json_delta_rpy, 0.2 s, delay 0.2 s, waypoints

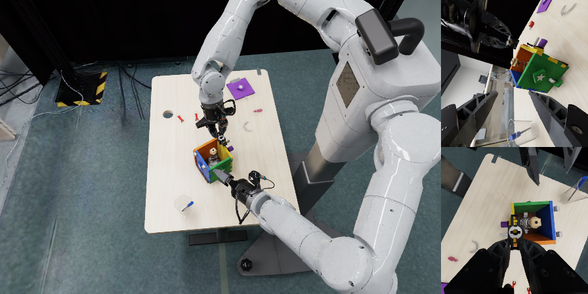R 390 -108 177, -11 22 -97, 92 40 -2, 16. L 398 55 160, 60 -72 -34, -47 2 -88, 59. Camera 428 470 1071, -4 -50 -86, -100 9 0

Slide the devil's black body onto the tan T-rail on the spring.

{"right": {"position": {"x": 3.9, "y": 15.4, "z": -5.8}, "rotation": {"roll": 0.5, "pitch": -0.5, "yaw": 2.4}, "grip": 0.00}, "left": {"position": {"x": 0.7, "y": 0.8, "z": 0.0}, "rotation": {"roll": 0.1, "pitch": 0.0, "yaw": 0.0}, "grip": 0.76}}
